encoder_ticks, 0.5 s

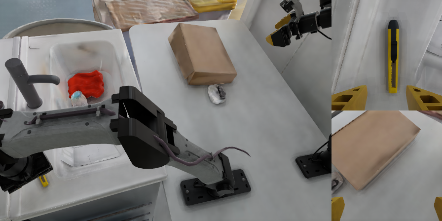R joints -3 92 77 -38 -32 -33, 417 -125 214, 55 51 -66, 67 -74 -2, 94. L joints 82 134 122 -72 13 57, 106 668 85, 24 9 -97, 41 -91 2, 40. Camera -169 448 670, 56 -21 -80, -23 -97 9
2019,3092,2929,1621,1688,1675,94,2976,3571,3441,1230,2200,2692,40

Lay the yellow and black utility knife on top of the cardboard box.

2019,3092,2929,1621,1688,1675,94,2952,3553,3351,1321,2195,2661,40
